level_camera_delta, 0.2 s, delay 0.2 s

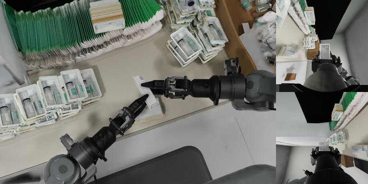R 19 1103 306, -100 3 2, 3 100 2, 60. L 20 1101 272, 72 -4 69, -3 -100 -3, 69. Camera 1336, 0 97 26, 100 0 0

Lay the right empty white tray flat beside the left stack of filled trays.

R500500500500500500498 L500502500500500501491
